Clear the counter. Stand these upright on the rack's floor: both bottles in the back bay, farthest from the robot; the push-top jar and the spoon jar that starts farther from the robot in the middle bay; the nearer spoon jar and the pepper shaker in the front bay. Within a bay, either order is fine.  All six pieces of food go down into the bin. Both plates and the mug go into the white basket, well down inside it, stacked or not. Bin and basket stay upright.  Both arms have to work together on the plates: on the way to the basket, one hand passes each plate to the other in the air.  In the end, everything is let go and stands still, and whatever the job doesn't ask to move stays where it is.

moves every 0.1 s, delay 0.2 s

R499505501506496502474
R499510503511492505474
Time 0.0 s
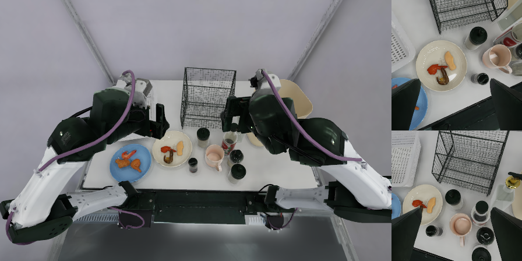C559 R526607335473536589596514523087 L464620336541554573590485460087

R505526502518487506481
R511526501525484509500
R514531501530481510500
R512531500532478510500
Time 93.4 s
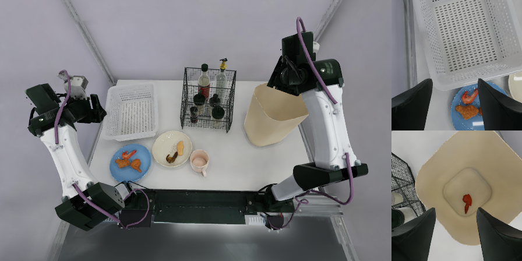C559 R573619370533563570590502457051 L399638360509556582599499490056

R430550484490499500500
R430549484491499501500
R429549484491499501500
R430551484492499501500
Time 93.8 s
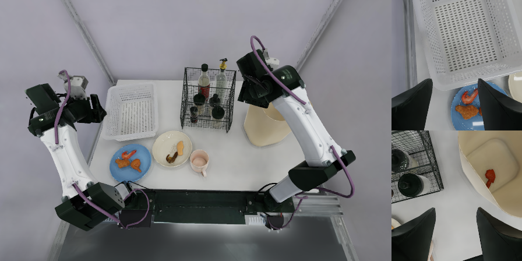C559 R548631364523572565594501466051 L399638360509556582599499490056

R430552485492498501500
R430554485492497501500
R431556484492497501500
R428556483492496502500
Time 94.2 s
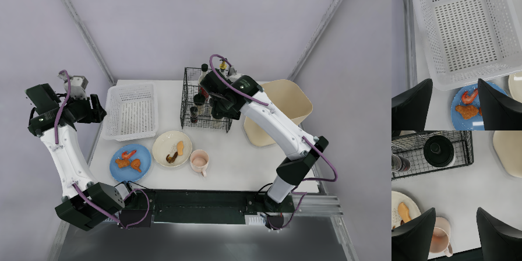C559 R524644359517578560596500472051 L399638360509556582599499490056

R426555482491495502500
R424550481492495503500
R422545481492494504500
R424546484493494505500
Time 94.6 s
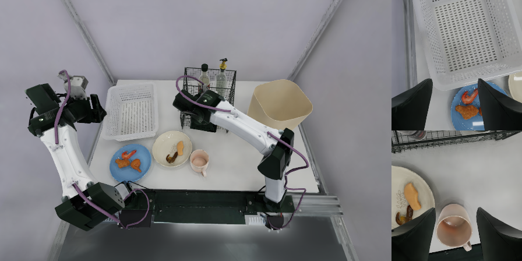C559 R503661353515584552598496479051 L399638360509556582599499490056

R428548487494494505500
R452549493495496502500
R471548499497498499500
R488532501
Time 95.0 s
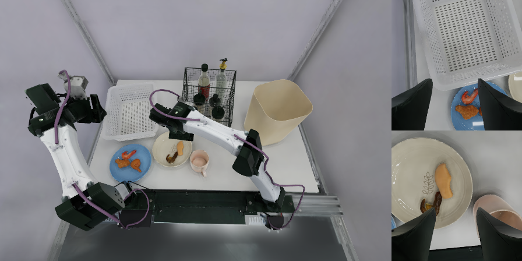C559 R480675349507588547599500486051 L399638360509556582599499490056

R494519501
R498513500
R500513498
R501513498
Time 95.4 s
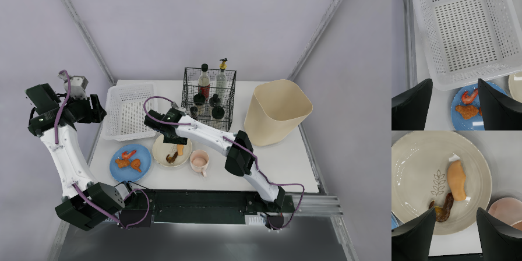C559 R474681349505589546599500488051 L399638360509556582599499490056

R501512498
R501508499
R500505500
R501503500
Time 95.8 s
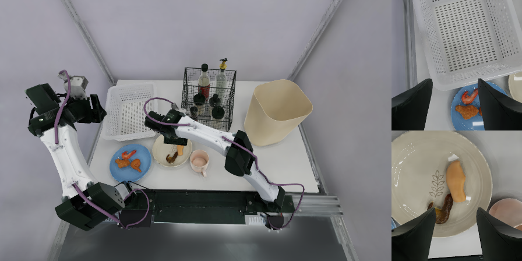C559 R475683349506589546599499488051 L399638360509556582599499490056

hold
hold
hold
hold
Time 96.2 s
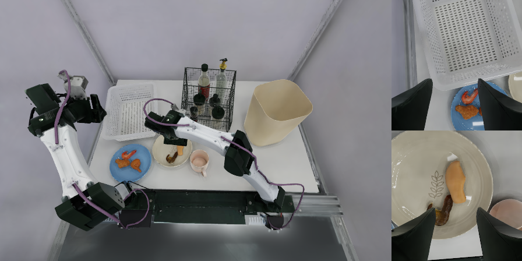C559 R475685349507589545599499488051 L399638360509556582599499490056

R497510505501496502507
R492520510502492503507
R493530511502490503505
R489525512503489505500
R489519512503492507500
R491514511503494507500
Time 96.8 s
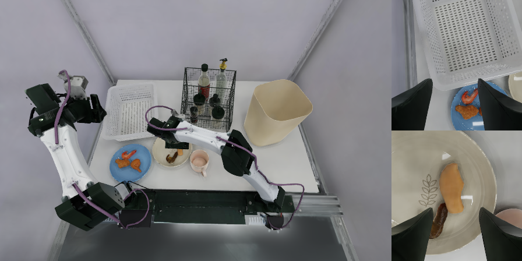C559 R476696348508589544600494493057 L399638360509556582599499490056

R493509508502497506500
R495506506501498505500
R495501505500498505500
R498500503499498503500
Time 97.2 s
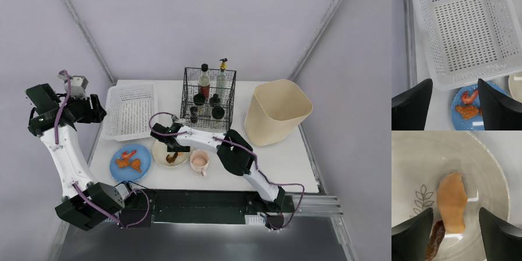C559 R476705350506589546600495497057 L399638360509556582599499490056

R499500502
hold
hold
hold
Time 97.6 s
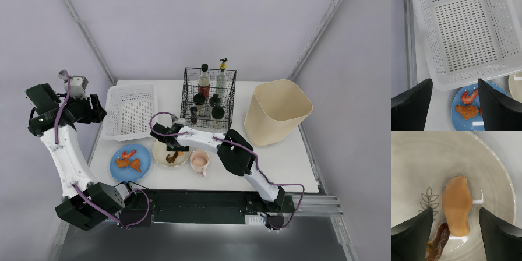C559 R474705350503588547600498497057 L399638360509556582599499490056

hold
hold
R502499499
R502499499
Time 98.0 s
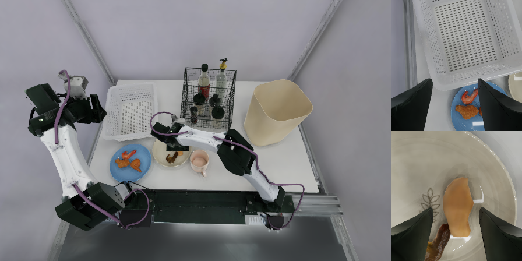C559 R474705351502588547600499498057 L399638360509556582599499490056

R502499499
R502499499
R502499499
R502499499500500500460
R502499499500500500460
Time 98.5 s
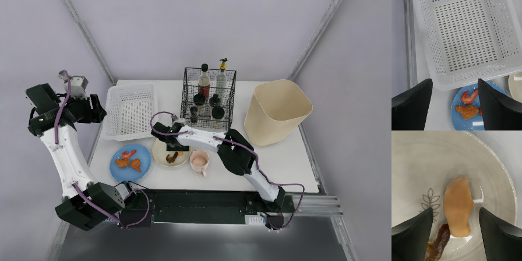C559 R474705351502589546600499498057 L399638360509556582599499490056

R504499499499500499460
R504499498499500499469
R504499498499500499469
R504499498499500499469
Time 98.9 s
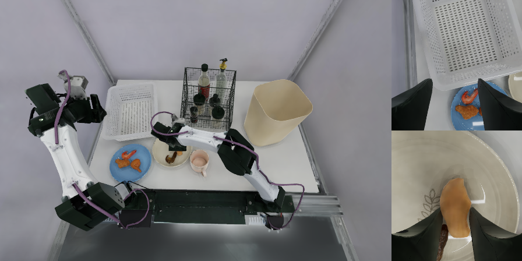C559 R474705351501588547600500498032 L399638360509556582599499490056

R507485497498500497490
R510472496498500496490
R512453498499501496490
R510435503503502500490
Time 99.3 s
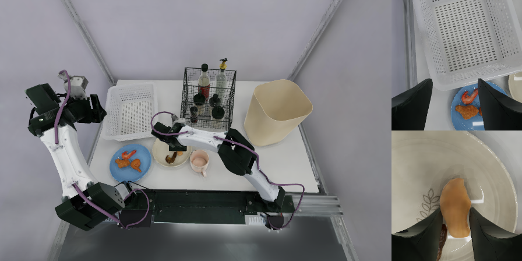C559 R475705350502589546600498498032 L399638360509556582599499490056

R519421511508504504490
R535414515511506505490
R552413519514508504490
R563419521515509502490
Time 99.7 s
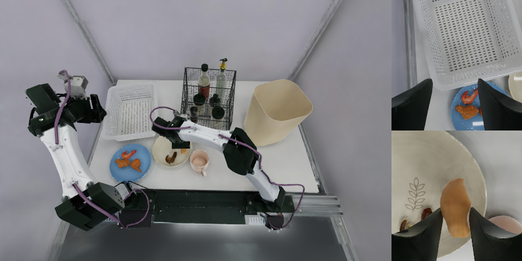C559 R481694350508590543600493497032 L399638360509556582599499490056

R567429520515510499490
R567435518514509497490
R565437517514509496490
R566436517514508495490
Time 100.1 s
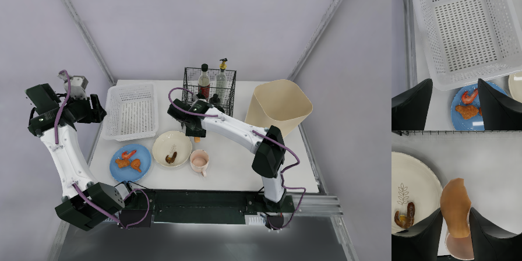C559 R500671354509586550599497487032 L399638360509556582599499490056

R566434518514509495490
R567433518514508495490
R567433519515508496490
R567431521516508497490
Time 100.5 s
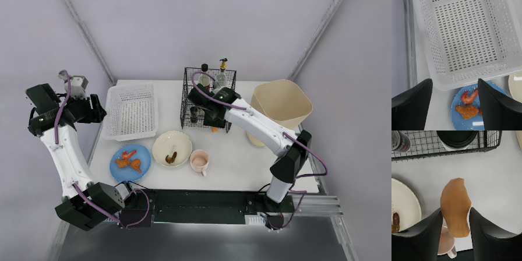C559 R519656357517582555597495478032 L399638360509556582599499490056

R568431522517508497490
R569432523517507498490
R570437523517507497490
R572440523516507496490
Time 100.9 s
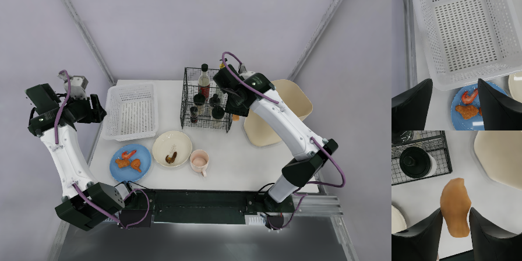C559 R541640362524577559595495468032 L399638360509556582599499490056

R572443524517506497490
R571444527518506497490
R568455529518504498490
R563462533519503499490
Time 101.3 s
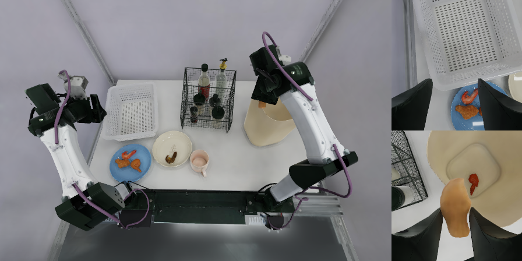C559 R566628367534571562590494457032 L399638360509556582599499490056

R543479532517501500490
R525494530513499500490
R506516527507497503490
R497529526503496506490
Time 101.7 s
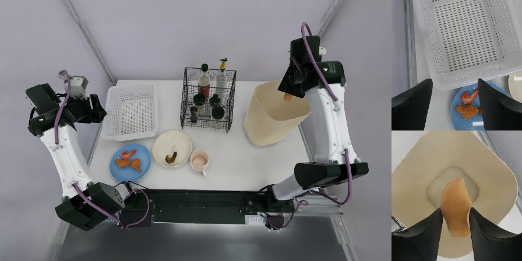C559 R588624371542566562585496448032 L399638360509556582599499490056

R497542524500497509490
R499547524499499510490
R499550525501499509490
R497552527502499508490
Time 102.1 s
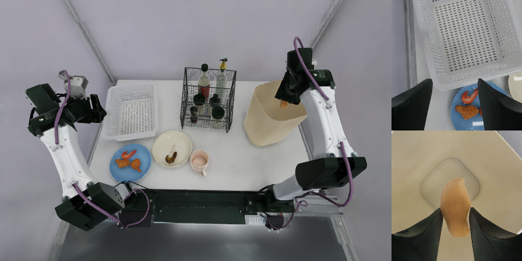C559 R590640373537575556587495450032 L399638360509556582599499490056

R496555527504499507490
R496554527506500505490
R496551524506501505490
R495549522505501505490
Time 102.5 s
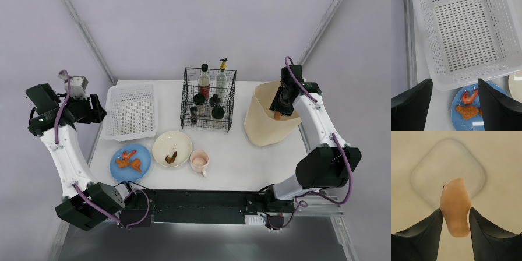C559 R590662372531583547587495451032 L399638360509556582599499490056

R493544519503502506490
R492543516500502507490
R491540512497502508490
R490538509495503509490
